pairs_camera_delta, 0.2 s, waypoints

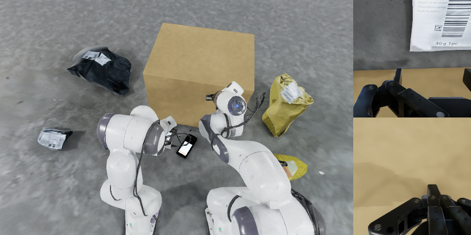R 201 -112 1059, -3 -21 98, -100 3 -3, 0. L -64 70 1305, 13 5 99, -97 -22 13, 88. Camera 1220, 1 -53 -85

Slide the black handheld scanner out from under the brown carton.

R: position x=+1 y=-5 z=-22 rotation rx=+6.4 ry=+0.4 rz=+1.0 grip=+1 | L: position x=-1 y=-1 z=+1 rotation rx=+0.1 ry=+0.0 rz=+0.0 grip=+1
